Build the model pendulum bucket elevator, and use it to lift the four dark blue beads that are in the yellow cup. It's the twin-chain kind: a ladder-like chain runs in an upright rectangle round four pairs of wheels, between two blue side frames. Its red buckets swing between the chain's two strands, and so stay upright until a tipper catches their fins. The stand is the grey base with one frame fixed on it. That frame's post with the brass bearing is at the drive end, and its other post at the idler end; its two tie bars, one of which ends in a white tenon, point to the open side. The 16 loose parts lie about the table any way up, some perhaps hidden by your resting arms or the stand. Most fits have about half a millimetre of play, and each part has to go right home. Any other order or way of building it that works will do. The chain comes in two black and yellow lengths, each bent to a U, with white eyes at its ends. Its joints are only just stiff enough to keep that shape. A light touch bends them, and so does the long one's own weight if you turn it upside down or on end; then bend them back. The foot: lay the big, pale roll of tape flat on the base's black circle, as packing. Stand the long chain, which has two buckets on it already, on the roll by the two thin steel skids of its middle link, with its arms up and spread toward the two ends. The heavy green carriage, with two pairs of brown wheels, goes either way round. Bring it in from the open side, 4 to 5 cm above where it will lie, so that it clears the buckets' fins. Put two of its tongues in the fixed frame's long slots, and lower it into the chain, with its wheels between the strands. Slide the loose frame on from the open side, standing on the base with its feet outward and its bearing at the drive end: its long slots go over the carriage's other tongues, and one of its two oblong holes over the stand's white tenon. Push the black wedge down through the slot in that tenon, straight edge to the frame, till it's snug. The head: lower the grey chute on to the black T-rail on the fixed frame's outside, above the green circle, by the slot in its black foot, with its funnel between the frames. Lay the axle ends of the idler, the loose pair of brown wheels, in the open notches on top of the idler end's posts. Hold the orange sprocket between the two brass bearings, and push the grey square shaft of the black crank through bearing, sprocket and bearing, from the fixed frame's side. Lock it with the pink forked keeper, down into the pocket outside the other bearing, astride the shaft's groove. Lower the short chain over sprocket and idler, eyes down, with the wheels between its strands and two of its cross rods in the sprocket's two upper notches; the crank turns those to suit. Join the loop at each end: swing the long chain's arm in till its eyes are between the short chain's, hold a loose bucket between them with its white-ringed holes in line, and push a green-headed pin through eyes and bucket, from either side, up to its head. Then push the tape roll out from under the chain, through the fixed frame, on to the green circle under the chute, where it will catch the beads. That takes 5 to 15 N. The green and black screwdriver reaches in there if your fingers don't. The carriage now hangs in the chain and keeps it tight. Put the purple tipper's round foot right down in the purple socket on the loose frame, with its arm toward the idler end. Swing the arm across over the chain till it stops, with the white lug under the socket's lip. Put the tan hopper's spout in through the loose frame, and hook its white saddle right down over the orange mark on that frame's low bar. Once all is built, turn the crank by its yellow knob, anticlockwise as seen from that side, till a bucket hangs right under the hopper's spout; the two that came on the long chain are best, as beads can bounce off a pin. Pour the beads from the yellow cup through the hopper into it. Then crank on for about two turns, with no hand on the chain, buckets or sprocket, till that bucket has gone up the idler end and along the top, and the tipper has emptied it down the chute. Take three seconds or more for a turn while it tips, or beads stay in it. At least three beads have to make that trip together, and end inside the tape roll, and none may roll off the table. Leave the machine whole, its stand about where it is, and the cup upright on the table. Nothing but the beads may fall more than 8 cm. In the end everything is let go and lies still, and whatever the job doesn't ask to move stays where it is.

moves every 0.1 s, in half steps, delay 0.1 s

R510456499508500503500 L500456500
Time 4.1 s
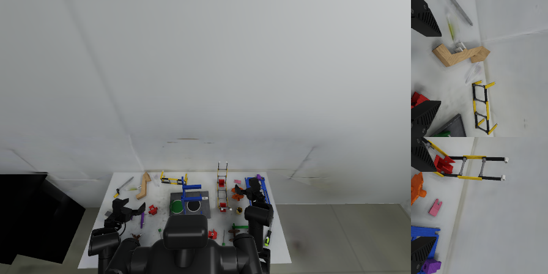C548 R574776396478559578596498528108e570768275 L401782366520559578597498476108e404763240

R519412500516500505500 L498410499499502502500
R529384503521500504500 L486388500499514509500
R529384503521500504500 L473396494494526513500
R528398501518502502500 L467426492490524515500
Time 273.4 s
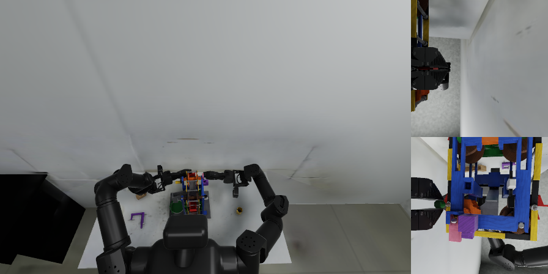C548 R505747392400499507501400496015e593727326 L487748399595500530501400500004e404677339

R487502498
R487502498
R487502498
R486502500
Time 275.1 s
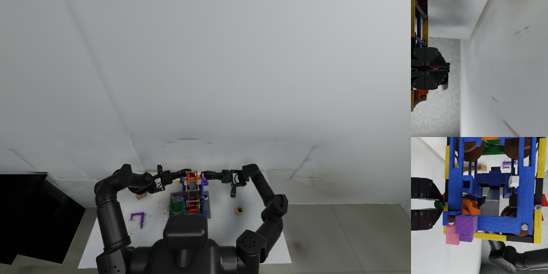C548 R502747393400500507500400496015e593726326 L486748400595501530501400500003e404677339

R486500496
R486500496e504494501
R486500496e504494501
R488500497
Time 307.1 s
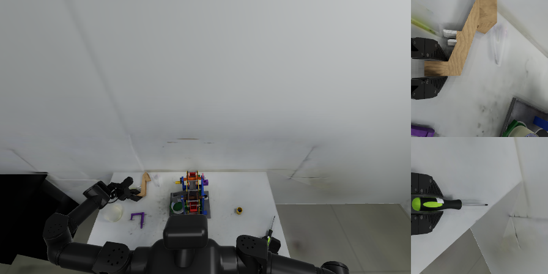C548 R607799314535568564588500453025e619689252 L395803382542588524549500413026e358708292

R497510501 L500500500500500500475
R498510499498500503490
R498512499
R496512499
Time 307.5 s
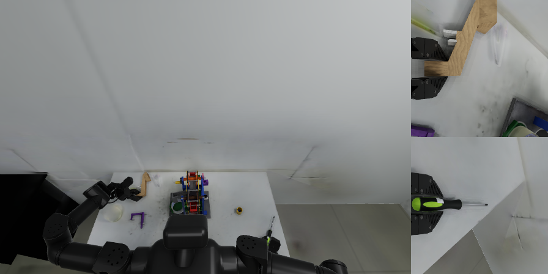C548 R607801314534569564588500453025e620691253 L395803382541588524549501413026e358708292

R496512499497500501490
R496508499
R496502502
R496500502
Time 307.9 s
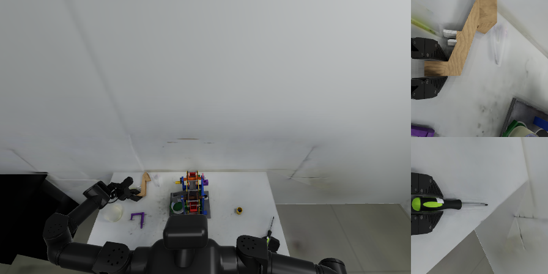C548 R607803313534570563588499453025e620692255 L395803382541588524549501413026e358708292

hold
R496500499
R496500499
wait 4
R500500500502498501515
R500500500502498501515
R504500498498500499514
R501500498498500499506
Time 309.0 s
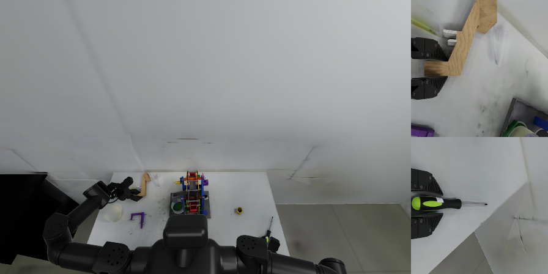C548 R606803314533570563588500453035e620692255 L395803382541588524549501413026e358708292

hold
hold
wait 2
R493482486 L500474500
R485464468 L500448500
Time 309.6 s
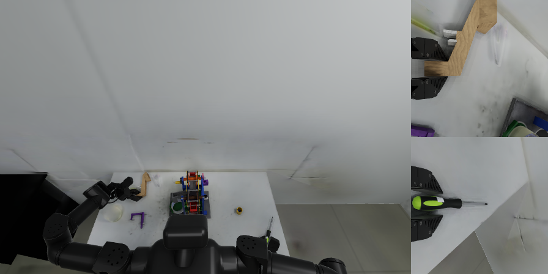C548 R606803314533570563588500453039e620692255 L395803382541588524549501413026e358708292

R476452467502494497500 L506426506506504499490
R469448477505488492500 L513422506507510500490
R469454496510480485500 L528424501514522500490
R469458511512474482500 L540424500522530500490
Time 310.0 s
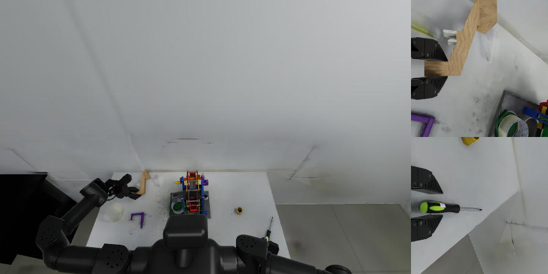C548 R601793310532567567591499458039e617685249 L396793380542588522546501411026e357706288

R471460522513472480500 L547430495522534500490
R475462524513472480500 L548434496522534500490
R475460527515470481500 L547436495522534500490
R475460527516470479500 L545436494522534500490
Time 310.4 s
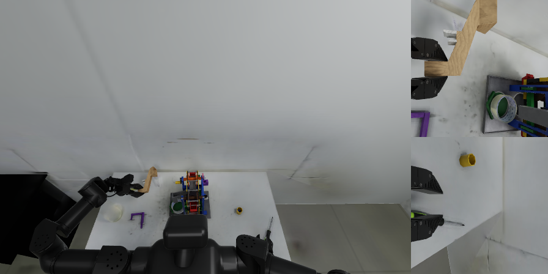C548 R594785313525556579597489477039e616683246 L405780379548585524524514404026e356704284

R475462524514470478500 L545436496522534500490
R475462527515472481500 L545436496522534500490
R474460526515472481500 L547436495523536501490
R474460526514470478500 L547436495523536501490
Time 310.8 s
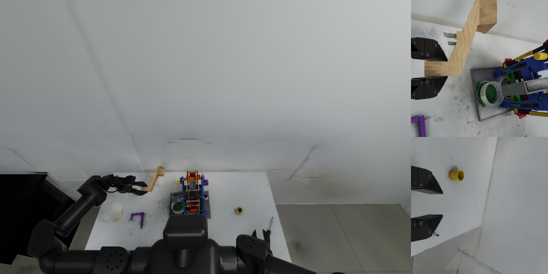C548 R587776320511542590597476499039e614681243 L415767377554581523497529404026e356703284

R474460526514470478500 L547436495522534500490
R472460527516470479500 L547436495521534502490
R472460527515472481500 L547436495522536503490
R475460527515472481500e488484485 L547436495523536501490
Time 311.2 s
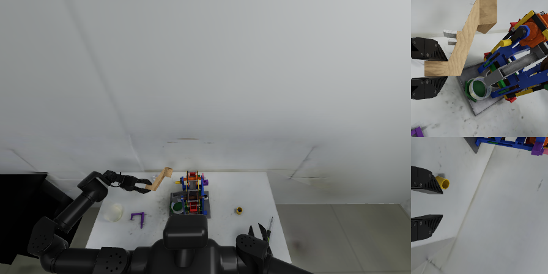C548 R580767325496532595591462517039e613677242 L425755375559578520474542413026e356702287

R472460527516470479500e487484487 L544438495522534500490
R474458528516470479500 L544438495522534500490
R472458527516470479500 L545438496522534500490
R472458527516470479500 L547438497523534501490e512504539
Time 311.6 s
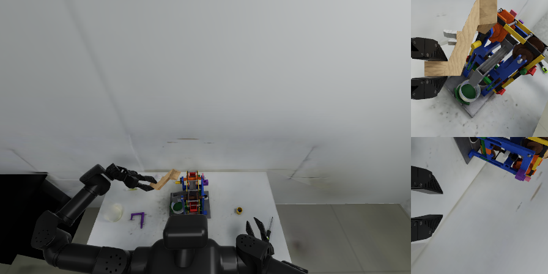C548 R573759330479523595579448531039e611675240 L435743373564575515453554430026e358701293

R474460526515472481500 L553444499521532502490e516508544
R477464523514476483500 L553456499516526501490
R483474518510482488500 L543470500512520503490
R488480514507486490500 L535478501512516503490
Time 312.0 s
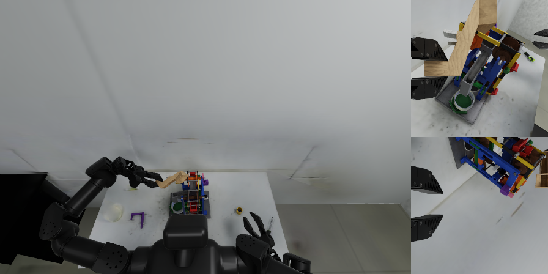C548 R568752334464518591566436539039e610673240 L445734372566575511440561448026e360701301

R491482511505488492500 L529480503511514502490
R492484509507492493500 L525482502508512503490
R493490507506494494500 L519484503506508502490
R496490507503494495500 L517486504504506501490
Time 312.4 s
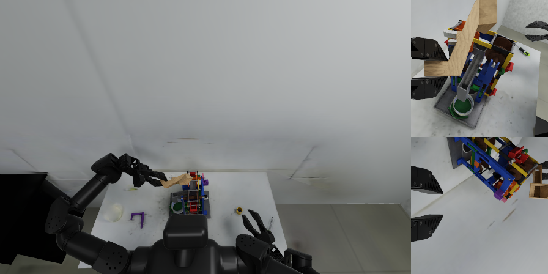C548 R566749336458516589559431541039e610672240 L451731372565575509434562457026e363700306

R494492506502494497500 L512488503504506501490
R497494505502496497500 L512490503504506501490
R497494505502496497500 L511490502504504501490
R495494504 L511490502504504501490
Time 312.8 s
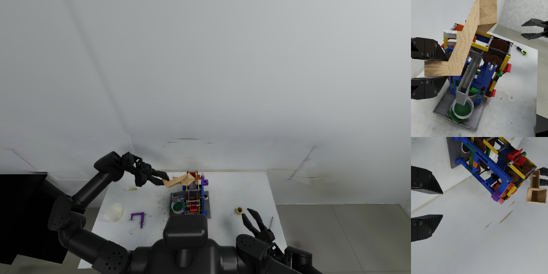C548 R565748337455516588557429542039e610672240 L454730372565575508433562461026e364700309

R495494504502496497500 L511490502506504502490
R496496502 L506492502
L502492501
L502494501
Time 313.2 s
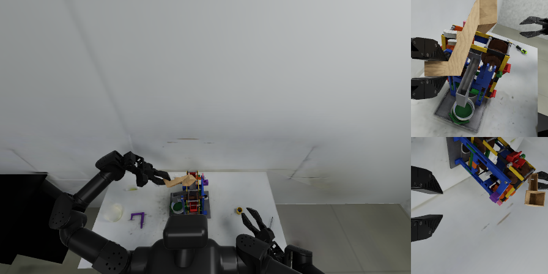C548 R564747338454516587554427542039e610672240 L455729372565576508431563464026e365700310

L502494501
L502494501
L499494502
hold
hold
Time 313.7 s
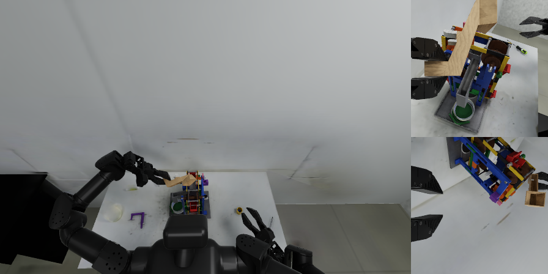C548 R564747338454516587554427542039e610672240 L455729372565576508431563464026e365699311

hold
R490486508506490494500 L528488501506512502490
R480474516510480488500 L555478500511522505490
R482474520510480488500 L559476501512522503490
R481474518510480488500 L555474503512522503490
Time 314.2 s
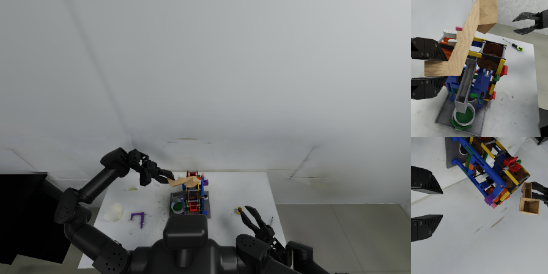C548 R561744340447515583547423543039e610672241 L462726372564576506427563474026e369698316

R478470519512478486500 L560472504514524504490
R481472518510482488500 L557474501514522504490
R481472518510480488500 L555474503514522504490e551496550
R477470521512478486500 L561472502513524506490e562496555
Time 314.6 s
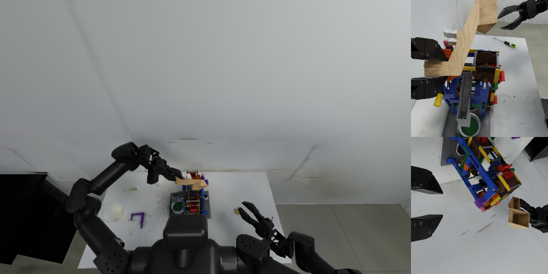C548 R557739343437515576533416544039e611672243 L474721373562578503422562492026e378696326

R480472520512480486500 L560476499511522502490
R477468521513478487500 L529490503506512502490
R472462525515472484500 L505496503
R470458528518470480500
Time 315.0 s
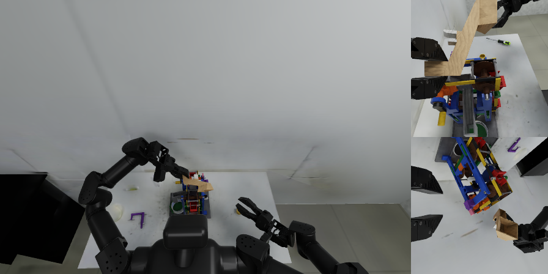C548 R552734346427516566517410541039e613673246 L482718373561580500421561505026e386695333

R470456531518470480500
R469456530517470482500
R469456530517470482500
R470456528517470482500
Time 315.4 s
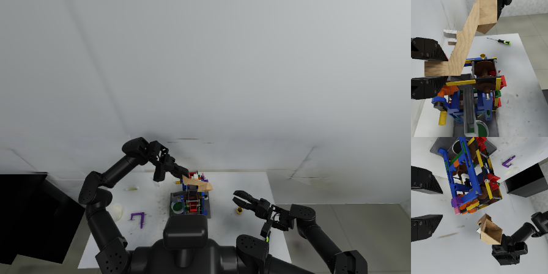C548 R547727350417520553499406534039e617676252 L482717373560580500420560505026e386695333

R469454530518470480500
R469454530518470480500
R467454529517470482500
R466456526518470483500
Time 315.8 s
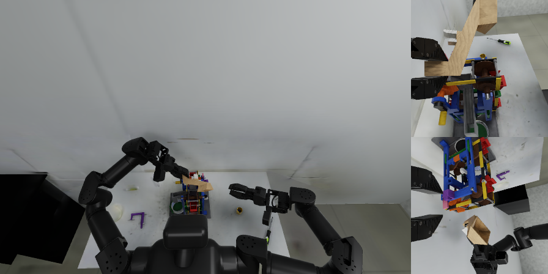C548 R540718356411529534476405519039e620681266 L482717373561580500420560505026e386695333

R463456524518470483500
R456456519518472483500
R450456515519472482500
R443456506520474480500
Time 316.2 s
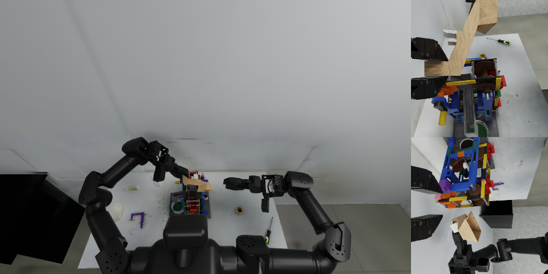C548 R532711360410540519460408502039e622690282 L482717373561580500421560505026e386695333

R438452503522474481500
R442456500521476483500
R450460500518480488500
R458466501514486490500
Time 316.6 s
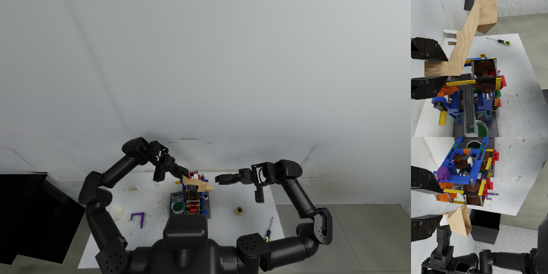C548 R522705360415551510448417482039e618700299 L482717373561580500421560505026e386695333

R476480501506492494500
R479486498505492496500
R480488501506492494500
R478486500506492494500
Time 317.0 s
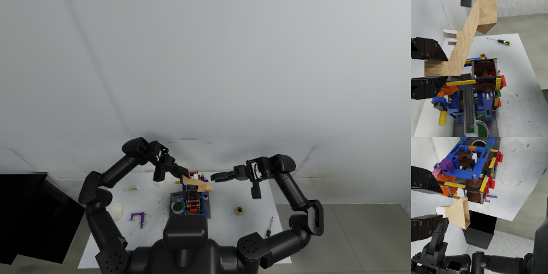C548 R517701360417556508444421474039e614702308 L482717373561580500421560505026e386695333

R483488501503494495500
R486490500503494495500
R487492498502494497500
R487492498504496498500
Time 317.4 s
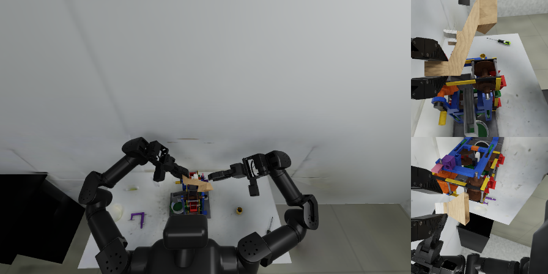C548 R514699360419559506442425469039e611702314 L482717373561580500421560505026e386695333

R488492500502496497500
R490494501502496497500
R493496500
hold
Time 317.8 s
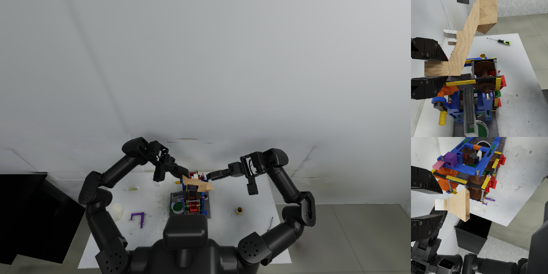C548 R512698360420560506442426465039e610701317 L482717373561580500421560505026e386695333

hold
hold
R483512501
R467524502498500499500
R460530500
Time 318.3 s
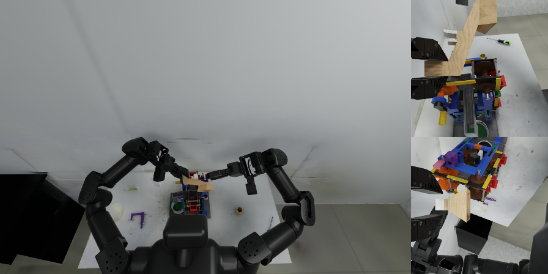C548 R510699361421560506442427465039e609702317 L482717373561580500421560505026e386695333

R461530498
R476518496
R481516497
R477516499
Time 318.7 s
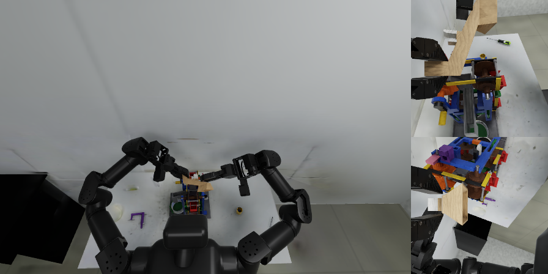C548 R505703361421561505441427466039e607703319 L482717373561580500421560505026e386695333

R475518498
R485512497
R488510497
R487510498
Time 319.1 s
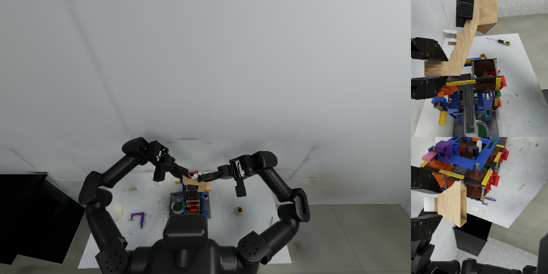C548 R501706361421561506441427466039e606705320 L482717373561580500421560505026e386695333

R485512497
R487512498
R487512498
R487510498
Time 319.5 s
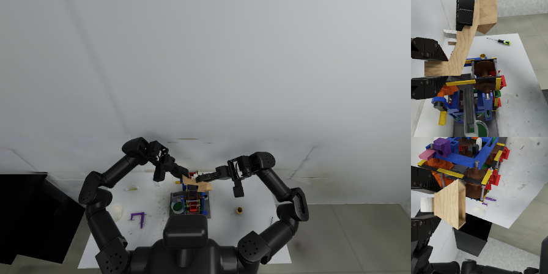C548 R499708361421561506441427466039e606706321 L482717373561580500421560505026e386695333

R491506496
R495502497
hold
hold
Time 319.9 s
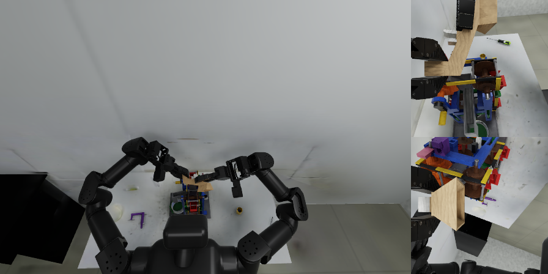C548 R497709361421561505441427466039e605706322 L482717373561580500421560505026e386695333

R498502499500500500461
R498502499500500500460
R498500499500500500470
R498500499500500500470
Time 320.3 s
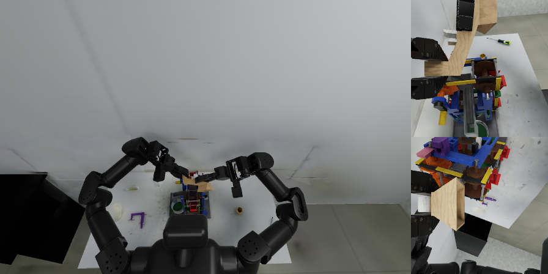C548 R497709361421561506441427466030e605706322 L482717373560580500420560505026e386695333

R498500499500500500470
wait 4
L500500500500498500514
L500500500500498500512
L502500501500500500511
hold
hold
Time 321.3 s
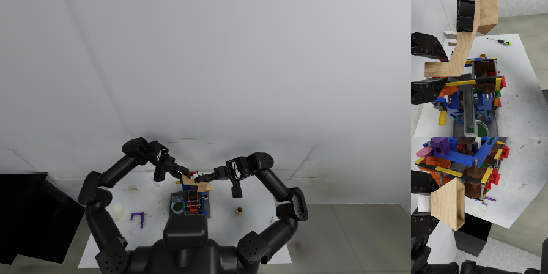C548 R497709361421561505441427466030e605706322 L482717373561580500421560505036e386695333

hold
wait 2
L481478500
L465454499
L445456500498492499500
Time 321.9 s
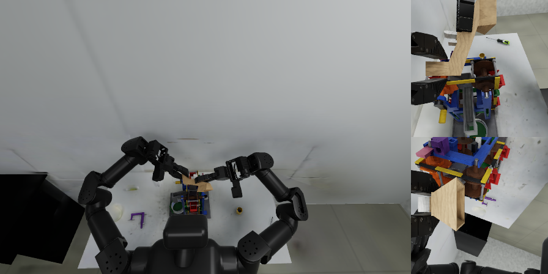C548 R497709361421561505441427466030e605706321 L480715372560580500420560505037e385694332

L436472496494484501500
R516500501489506502490 L436510492491478503500
R529498503478512505490 L448536488489476505500
R531502504477512502490 L460546488489478505500
